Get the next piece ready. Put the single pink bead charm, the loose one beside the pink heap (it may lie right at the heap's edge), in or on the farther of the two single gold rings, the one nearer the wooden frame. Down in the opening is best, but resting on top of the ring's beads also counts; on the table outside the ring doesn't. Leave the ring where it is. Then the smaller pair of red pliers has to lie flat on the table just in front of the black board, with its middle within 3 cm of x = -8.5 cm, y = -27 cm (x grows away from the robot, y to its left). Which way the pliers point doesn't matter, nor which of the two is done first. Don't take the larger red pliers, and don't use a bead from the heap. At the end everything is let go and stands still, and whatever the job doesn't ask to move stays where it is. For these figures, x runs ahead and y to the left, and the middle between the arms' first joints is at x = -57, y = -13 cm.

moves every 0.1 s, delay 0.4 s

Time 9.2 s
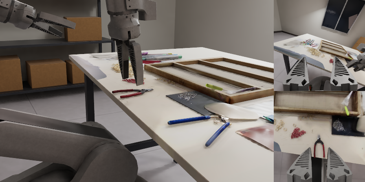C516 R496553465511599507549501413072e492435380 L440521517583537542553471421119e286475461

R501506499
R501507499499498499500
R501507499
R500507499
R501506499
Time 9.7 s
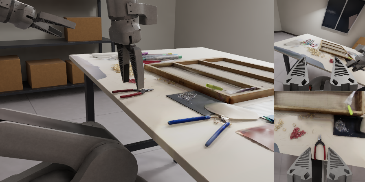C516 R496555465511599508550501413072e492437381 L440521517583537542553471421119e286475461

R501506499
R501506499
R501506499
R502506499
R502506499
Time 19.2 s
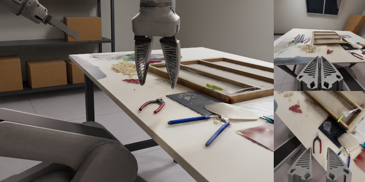C516 R512546431505599513593500464067e490431350 L450527514580557520529492405008e298477497

R505496487 L505502499502505504500
R505496486 L505502500502505504500e514487523
R505495485 L506501501503505504500
R504495485e494493489 L507501500502505504500
R504495486e494491489 L507501500502505504500
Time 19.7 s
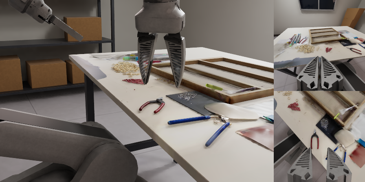C516 R513543424505599513593500464067e488431345 L452528513577563514521496402008e304475507

R507493491 L506501501503504504500
R507494490 L505502500503505504500
R505496486 L505502500502505504500
R504495486 L505502499502505505500
R504495486 L506502500502505505500
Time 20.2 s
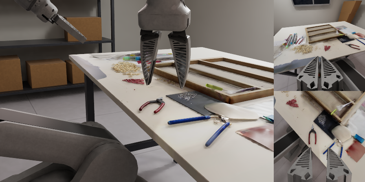C516 R515541417505599512593500464067e486430339 L455529512573567510513501401008e311468516

R504495486e493492490 L507501501502506504500
R504496487e493491491 L506501500502505504500
R508492491 L505502500503505504500
R507493490 L507502500503506505500
R504495486 L507502499502507505500
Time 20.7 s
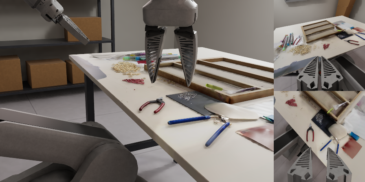C516 R516540409504599512593501464067e483429334 L457530511568573505503504400008e319461524

R504495486 L508501500503507505500
R504496488e493492492 L506502501503505505500
R503498493e495489497 L509502499503508507500e532467509
R505495501 L513503498504511509500e542479515
R504497503 L516494505505509505500
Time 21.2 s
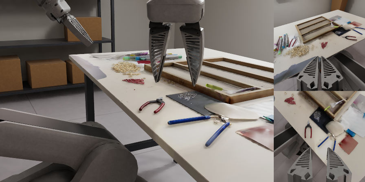C516 R519537404505599512593500464067e481427330 L460532510562578501492507401008e329452530

L523487506506511505500e546527522
L529484505507515507500e561533524
Re498490501 L530483501507515506500e561522522
Re498488502 L535483497508519508500e573497522
R502496503 L537483499509520510500e580470519
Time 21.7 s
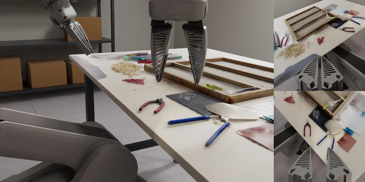C516 R519536402505599512593500464067e479425329 L459539509550586497481507402008e343445535

L533481502509518508500e569460514
L532481506510518509500e570448508
L530482509510518509500e568444502
L528482511510515508500e560447497
Re498491502 L528481512509514507500e554453493
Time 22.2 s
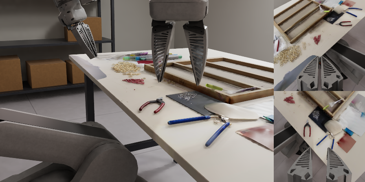C516 R520536402505599513593500464067e479423330 L464542505538592491464506407008e361448540

Re498490502 L528480509508511504500e543464490
R503498502 L522487502505509503500
L514496499503507504500
L511498498502506504500
L510499498502506503500e523478487
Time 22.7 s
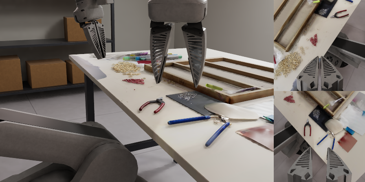C516 R519536402505599512593500464067e479421330 L472540506521597494443507418008e384433540

L511499498502506503500e521475486
L516492498502505501500
L513495499502505501500
L508500499502505503500
L507500499501504502500e514483487
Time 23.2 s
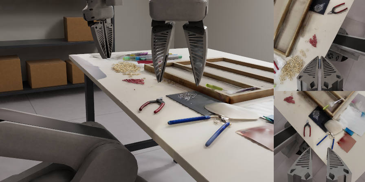C516 R520536402505599512593500464067e479420330 L474542505512599495434504425008e396424534

Re499494501 L508499499501504501500e514481486
Re498494501 L512495499501504501500
R501498501 L510497497502505502500
L509500499502505502500
L508501498502505503500
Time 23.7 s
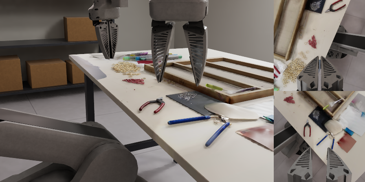C516 R519537402504599512593500464067e479420330 L477542505507600497429503430008e404418528

L508501499502505503500e517489481
L508500498501505503500e516489481
L508496497500503501500
L506498499
L502500501
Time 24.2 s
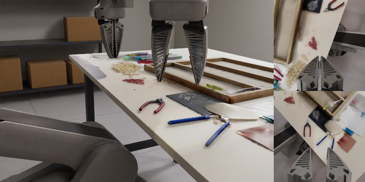C516 R520536402505599513593500464067e479419331 L479543505500600500424500435008e411414523

hold
hold
L502500501
hold
hold
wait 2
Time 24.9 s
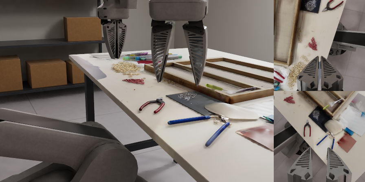C516 R519536402505599512593500464067e478419331 L481542504499600499422499437008e415412518

L506504489
L512508477
L513513469
L513515468
L512514469
L511514468
L512515467e521508473
